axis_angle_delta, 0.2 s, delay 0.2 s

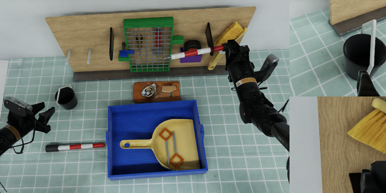R 481 -247 241, 99 12 -8, -8 -1 -100, 24. L 350 349 107, 77 -39 -50, -46 -89 0, 36. Camera 12 -9 858, 45 3 -89, 0 -100 -4

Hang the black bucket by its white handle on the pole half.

right position: 0.1 0.2 -0.1; rotation: -0.67 -0.05 0.74 0.1; gripper: 0.0
left position: 0.0 0.0 0.0; gripper: 3.6
